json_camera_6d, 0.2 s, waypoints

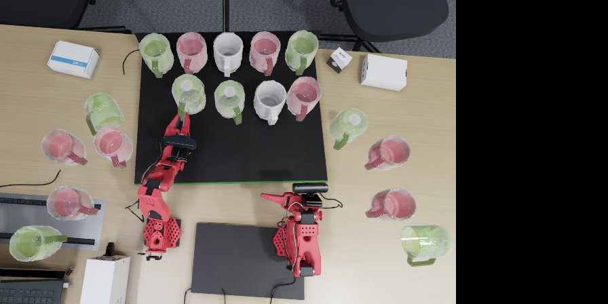R 184 124 865, 0 -18 98, 98 19 3, 116. L -127 -108 877, 17 -92 35, -99 -16 7, 12. Camera 919, 0 -25 -97
{"right": {"position": [0.184, 0.124, 0.865], "rotation": [0.190, -0.966, -0.175, 0.982, 0.186, 0.035], "gripper": 0.116}, "left": {"position": [-0.127, -0.108, 0.877], "rotation": [0.015, 0.355, 0.935, -0.985, -0.155, 0.075], "gripper": 0.012}}

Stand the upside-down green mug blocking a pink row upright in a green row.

{"right": {"position": [0.184, 0.124, 0.865], "rotation": [0.190, -0.966, -0.175, 0.982, 0.186, 0.035], "gripper": 0.116}, "left": {"position": [-0.135, -0.111, 0.875], "rotation": [0.147, 0.373, 0.916, -0.977, -0.087, 0.193], "gripper": 0.000}}
